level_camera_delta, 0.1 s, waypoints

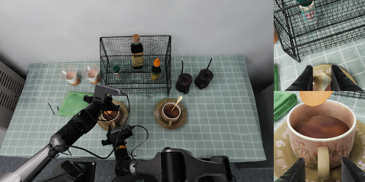R -148 817 201, -30 43 85, 94 0 33, 36. L -157 659 292, 13 72 68, 95 11 -30, 16. Camera 873, -4 90 43, 100 5 0

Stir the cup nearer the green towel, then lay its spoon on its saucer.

R518485486502500500528 L502499497502511513484
